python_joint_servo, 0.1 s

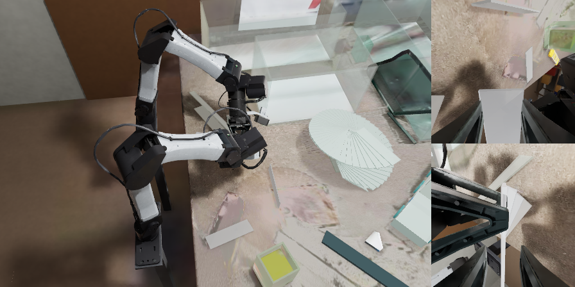R joints 20 91 61 -40 -42 28, 275 -11 124, 1 71 -71, -2 -71 -71, 37. L joints -18 103 73 -45 43 -24, 322 6 118, -2 -70 -71, 1 -71 70, 42. Camera 159 -673 1082, 7 58 -81, 99 -12 0
right.servo_j([0.349, 1.591, 1.059, -0.702, -0.724, 0.497])
right.gripper.move(0.037)
left.servo_j([-0.311, 1.796, 1.282, -0.783, 0.744, -0.424])
left.gripper.move(0.042)

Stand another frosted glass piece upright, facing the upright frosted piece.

right.servo_j([0.364, 1.589, 1.050, -0.693, -0.711, 0.516])
right.gripper.move(0.036)
left.gripper.move(0.031)
